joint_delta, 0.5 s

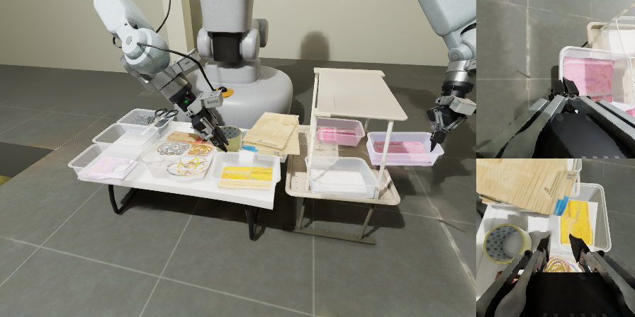R joints 13 78 -71 57 39 -14 -46, 524 132 76, -7 57 -82, 99 16 3, 34. L joints 152 19 -40 -47 -122 -5 47, 363 708 39, 49 -16 -86, -5 -99 16, 3. Camera 1086 309 450, -79 -20 -58, -24 97 -1

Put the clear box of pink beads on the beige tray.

R500500500500500500500501 L379476551335553484404497
